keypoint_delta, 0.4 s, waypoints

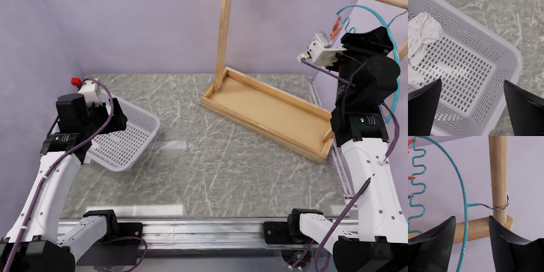R 402 344 483, 28 -19 94, 2 -98 -20, 44. L -294 629 443, 5 53 85, 99 -14 3, 84. Camera 850, 1 86 52, 100 -2 0

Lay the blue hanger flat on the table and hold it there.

R550509511505494498501503500 L500500500
